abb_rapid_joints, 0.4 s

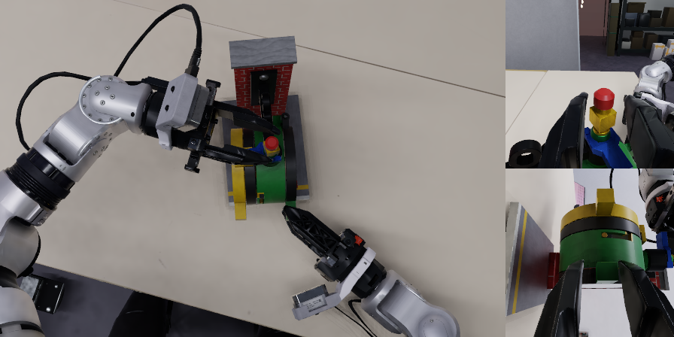R joints -10 -47 24 -2 -61 -38 -24, 248 -59 93, 50 87 2, -1 -1 100, 27. L joints -62 45 -45 18 -63 2 -63, 303 -15 209, -8 -100 -1, -100 8 1, 27. Camera 142 -30 848, 20 4 -98, 18 -98 0
T_ROB_R: MoveAbsJ [-10.2,-46.8,23.9,-2.3,-60.7,-37.8,-24.2], vmax, fine, tool0;
T_ROB_R: g_MoveTo 27.3;
T_ROB_L: MoveAbsJ [-61.9,45.5,-44.9,17.8,-62.8,2.1,-63.4], vmax, fine, tool0;
T_ROB_L: g_MoveTo 27.3;

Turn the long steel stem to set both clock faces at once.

T_ROB_R: MoveAbsJ [-12.4,-51.2,22.7,4.9,-60.3,-43.5,-31.3], vmax, fine, tool0;
T_ROB_R: g_MoveTo 55.2;
T_ROB_L: MoveAbsJ [-60.3,48.2,-43.3,21.9,-63.8,-0.6,-70.3], vmax, fine, tool0;
T_ROB_L: g_MoveTo 49.7;
